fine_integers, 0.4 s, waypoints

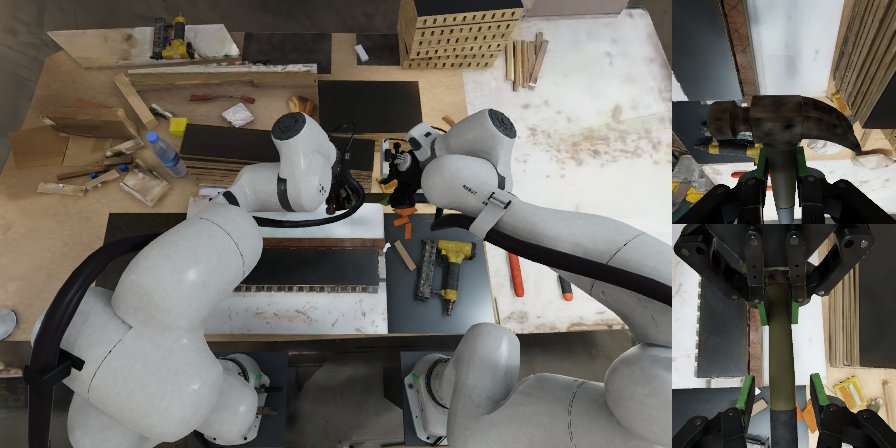R 451 -118 278, 0 50 -86, 100 0 0, 54. L 450 -36 248, 0 -38 -93, 100 0 0, 27. Camera 53 12 1137, 34 -1 -94, 0 -100 1
45125,-11758,27830,-19246,-19234,-5208,5377,45027,-3623,24838,20105,20092,-3921,2743

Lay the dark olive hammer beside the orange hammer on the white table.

44966,-11463,27181,-19234,-19229,-5233,5427,44828,-3524,24739,20130,20099,-3937,0
